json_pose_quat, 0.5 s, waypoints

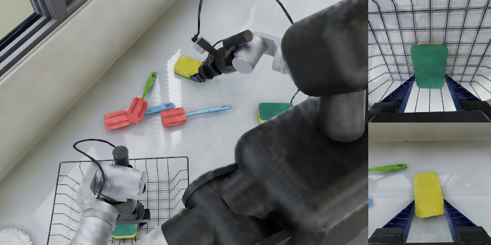R 590 -112 18, 64 31 -71, 44 -90 0, 66. L 221 358 24, 1 6 -100, -48 -88 -6, 81. Camera -130 373 1070, 45 -27 -85, -52 -86 0
{"right": {"position": [0.590, -0.112, 0.018], "rotation": [0.084, -0.900, -0.207, -0.374], "gripper": 0.066}, "left": {"position": [0.221, 0.358, 0.024], "rotation": [0.030, -0.969, 0.246, 0.002], "gripper": 0.081}}

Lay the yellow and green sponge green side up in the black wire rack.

{"right": {"position": [0.590, -0.109, 0.061], "rotation": [0.086, -0.899, -0.211, -0.373], "gripper": 0.030}}
